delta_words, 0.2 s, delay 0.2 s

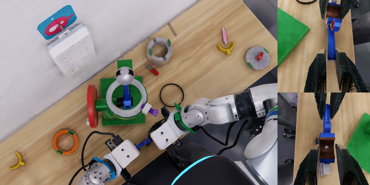R 41 979 91, -62 73 -27, -58 -19 80, 19. L -11 988 55, 60 64 47, 62 0 -79, 10. Camera 1050, 0 98 21, 100 0 0

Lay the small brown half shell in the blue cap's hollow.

R right 1 near 1 tipaway 0 open 15 L right 1 up 1 away 1 tipaway 0 close 10
